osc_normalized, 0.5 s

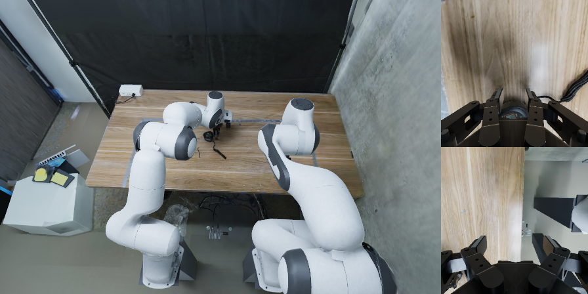R 329 -261 302, -1 0 -100, -100 0 1, 85. L 636 26 29, 0 0 -100, -100 0 0, 34. Camera -185 -25 1175, 54 2 -84, 3 -100 -1

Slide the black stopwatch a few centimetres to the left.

[0.000, 0.000, 0.000, 0.000, 0.000, 0.000, -1.00, 0.000, 0.209, -0.021, 0.002, -0.003, -0.001, 0.20]
